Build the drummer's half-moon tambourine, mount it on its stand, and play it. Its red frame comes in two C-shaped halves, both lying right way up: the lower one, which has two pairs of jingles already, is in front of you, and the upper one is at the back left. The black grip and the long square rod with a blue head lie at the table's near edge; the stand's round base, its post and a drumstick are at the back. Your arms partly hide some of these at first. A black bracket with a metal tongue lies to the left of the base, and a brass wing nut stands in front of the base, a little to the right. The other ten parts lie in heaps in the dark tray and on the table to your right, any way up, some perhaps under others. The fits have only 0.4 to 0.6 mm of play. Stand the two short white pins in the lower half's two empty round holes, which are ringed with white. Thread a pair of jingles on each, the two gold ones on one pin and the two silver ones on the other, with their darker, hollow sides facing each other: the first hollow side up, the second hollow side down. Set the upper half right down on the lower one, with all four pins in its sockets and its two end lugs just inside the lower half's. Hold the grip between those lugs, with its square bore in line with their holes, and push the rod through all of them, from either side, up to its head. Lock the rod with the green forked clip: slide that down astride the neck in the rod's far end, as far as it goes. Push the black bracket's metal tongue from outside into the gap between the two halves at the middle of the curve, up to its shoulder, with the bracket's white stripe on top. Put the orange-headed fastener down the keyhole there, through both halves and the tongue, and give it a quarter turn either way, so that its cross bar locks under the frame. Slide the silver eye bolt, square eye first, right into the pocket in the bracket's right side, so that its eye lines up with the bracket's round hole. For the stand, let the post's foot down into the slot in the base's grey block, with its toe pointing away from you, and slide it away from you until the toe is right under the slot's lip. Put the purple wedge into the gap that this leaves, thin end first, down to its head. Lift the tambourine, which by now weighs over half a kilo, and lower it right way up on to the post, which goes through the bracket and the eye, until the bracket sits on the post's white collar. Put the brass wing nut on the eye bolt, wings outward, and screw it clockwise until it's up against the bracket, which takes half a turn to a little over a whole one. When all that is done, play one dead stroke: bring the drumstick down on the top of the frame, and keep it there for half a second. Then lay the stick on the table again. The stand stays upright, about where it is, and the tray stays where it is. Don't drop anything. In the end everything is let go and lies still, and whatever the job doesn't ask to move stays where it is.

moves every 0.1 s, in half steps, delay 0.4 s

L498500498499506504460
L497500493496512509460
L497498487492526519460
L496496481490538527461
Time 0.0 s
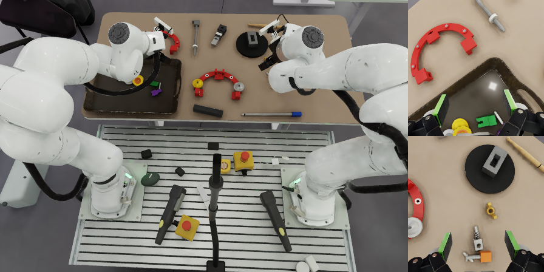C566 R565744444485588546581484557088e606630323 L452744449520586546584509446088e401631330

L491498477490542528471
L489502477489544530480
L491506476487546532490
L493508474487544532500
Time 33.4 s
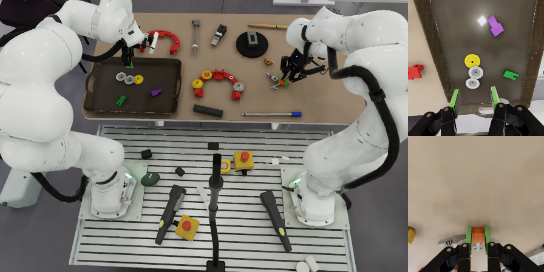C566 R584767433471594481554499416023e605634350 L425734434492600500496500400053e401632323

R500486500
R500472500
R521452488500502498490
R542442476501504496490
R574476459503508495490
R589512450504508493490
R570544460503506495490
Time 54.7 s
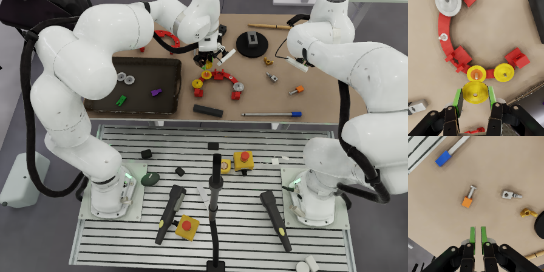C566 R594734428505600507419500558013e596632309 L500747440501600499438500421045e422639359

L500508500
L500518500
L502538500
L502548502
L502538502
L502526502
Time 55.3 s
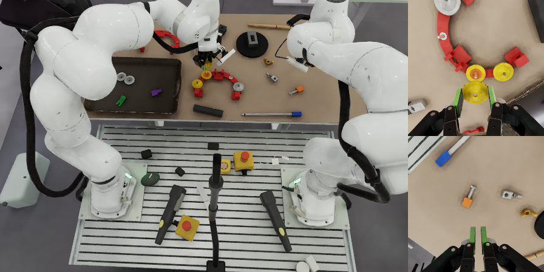C566 R594734428505600507419500558013e596632309 L500747440501600499438500421045e422638359

L502522500
L502528500
L503520503
L502510502
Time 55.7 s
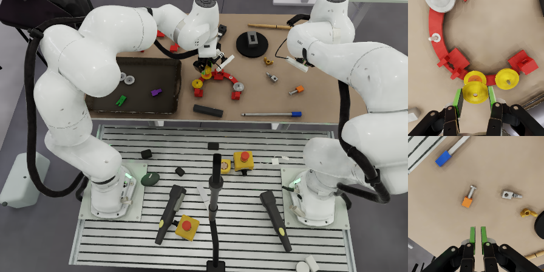C566 R594734428505600507419500558013e596632309 L500755440501600499438500421045e424640362

L502508502
L502510502
L502510502
L502512502
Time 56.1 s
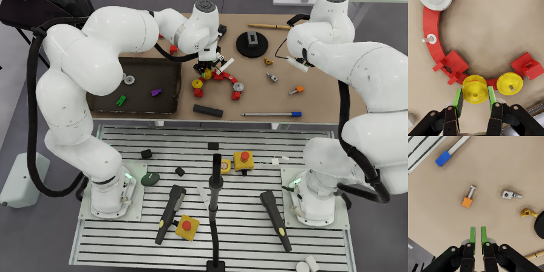C566 R594734428505600507419500558013e596632309 L500759440501600499438500421045e425641363

L502514500
L502512500
L502508502
L502504502
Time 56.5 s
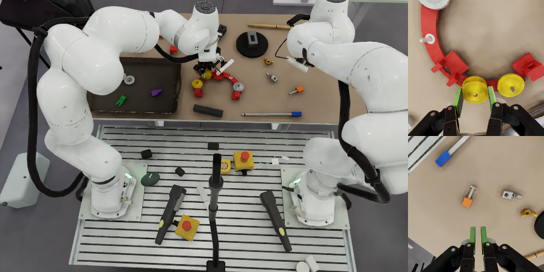C566 R594734428505600507419500558013e596632309 L500761440501600499438500421045e425641364

L502504502
L502504500
hold
hold
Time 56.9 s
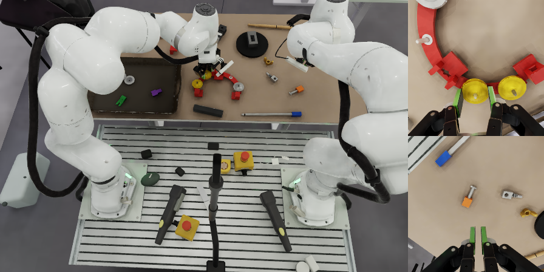C566 R594734428505600507419500558013e596632309 L500763440501600499438500421045e425642364

hold
hold
L502500502502500500514
L502500502502500500508
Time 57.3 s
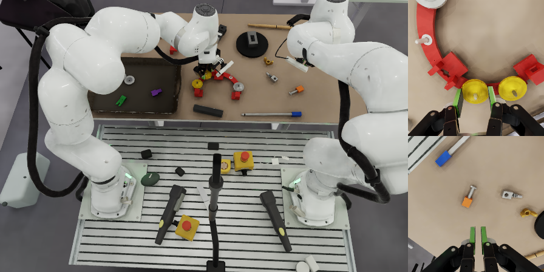C566 R594734428505600507419500558013e596632309 L500763440501600500438500421045e425642365

L500500500500500500508
hold
hold
hold
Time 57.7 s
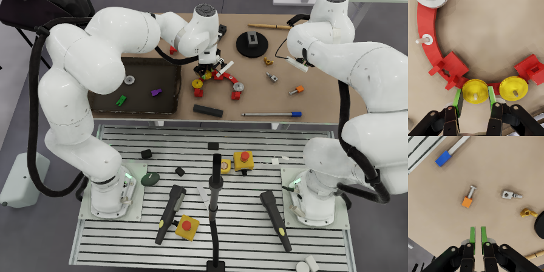C566 R594734428505600507419500558013e596632309 L500763440501600500438500421045e426642365

hold
L500488498
L500478500
L490458498500500500507
L482446498500502502507
L446454496500504502505
